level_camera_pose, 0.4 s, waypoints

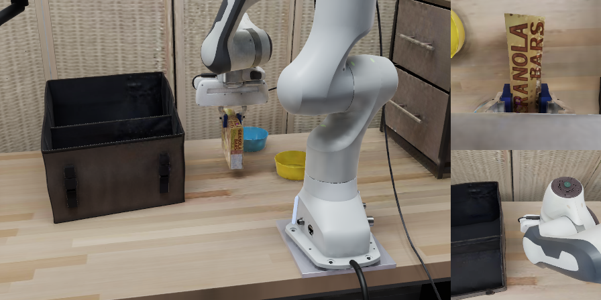R 19 499 1353, 0 100 0, -99 0 -14, 27. Camera 639, 0 40 92, 100 0 0
R505625588500600500401500486027

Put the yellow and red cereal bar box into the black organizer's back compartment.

R500590588500600499401500514025
